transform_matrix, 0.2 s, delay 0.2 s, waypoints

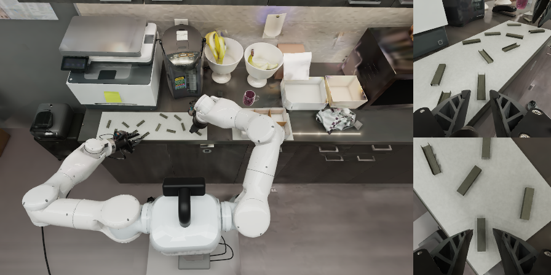R 512 -30 35, 16 21 -97, 79 -62 0, 24. L 469 277 28, 57 -63 -53, -74 -67 0, 25. Camera -158 -44 1167, 48 -3 -88, -3 -100 2
right matrix: 0.595 0.788 0.160 0.512 0.760 -0.616 0.207 -0.030 0.261 -0.001 -0.965 0.035; gripper: 0.024
left matrix: 0.352 -0.742 0.571 0.469 -0.392 -0.671 -0.629 0.277 0.850 -0.002 -0.527 0.028; gripper: 0.025

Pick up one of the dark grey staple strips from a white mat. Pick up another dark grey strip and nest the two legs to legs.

right matrix: 0.591 0.790 0.164 0.518 0.765 -0.613 0.198 -0.018 0.257 0.008 -0.966 0.014; gripper: 0.016
left matrix: 0.351 -0.745 0.568 0.474 -0.393 -0.668 -0.632 0.269 0.850 -0.001 -0.527 0.007; gripper: 0.016
